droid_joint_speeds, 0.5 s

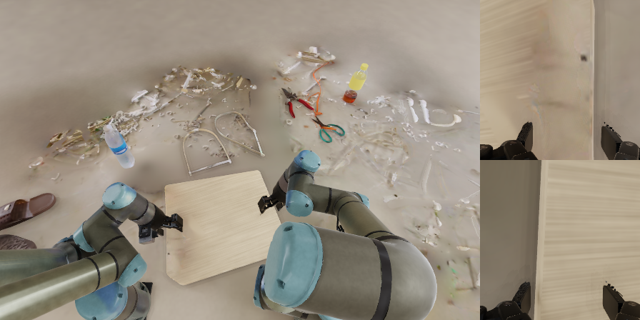R joints 78 -95 141 -128 -76 -34, 331 -173 38, -10 28 -96, -34 89 30, 72. L joints 47 -114 160 -150 -102 -51, 238 191 40, 2 -30 -95, -13 95 -30, 70. Camera -93 -43 1004, 56 -1 -83, 1 -100 2

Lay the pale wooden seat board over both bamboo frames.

[0.04, 0.03, 0.02, -0.07, 0.01, 0.04, 0.18, -0.04, 0.10, 0.01, -0.12, 0.01, -0.04, 0.19]
